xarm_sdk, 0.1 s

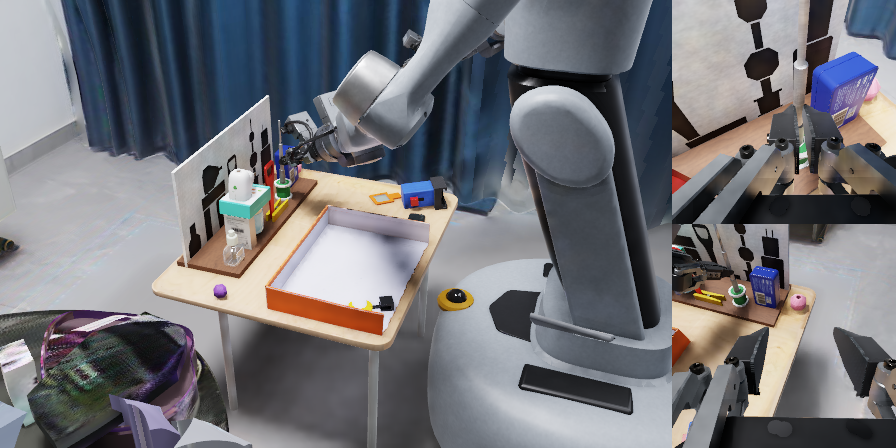R 388 -310 210, 78 27 -56, 32 -95 -1, 52. L 550 -119 100, 76 -40 -52, -48 -88 -1, 8. Camera -54 1102 756, 32 -80 -51, -93 -36 -1
right.set_servo_cartesian([387.5, -310.2, 210.4, -179.1, -55.6, 17.7])
right.set_gripper_position(446)
left.set_servo_cartesian([549.6, -118.9, 99.6, -179.4, -58.9, -28.9])
left.set_gripper_position(67)

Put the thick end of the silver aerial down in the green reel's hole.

right.set_servo_cartesian([387.7, -310.1, 210.4, -179.3, -55.6, 17.8])
right.set_gripper_position(460)
left.set_servo_cartesian([549.5, -118.2, 96.1, -179.3, -59.0, -28.9])
left.set_gripper_position(0)
